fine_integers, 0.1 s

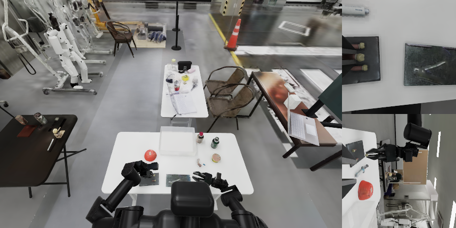R 365 -101 148, 27 96 4, 96 -27 1, 23. L 377 230 68, 3 -38 -92, -100 -6 -1, 8. Camera -51 77 1263, 68 1 -74, 4 -100 2
36505,-10083,14798,-13787,-10465,-14341,2262,37745,22963,6832,20720,-19508,4215,845

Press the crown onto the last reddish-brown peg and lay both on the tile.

36445,-10129,14737,-13780,-10468,-14338,2392,36403,28508,4408,22126,-19509,3129,0
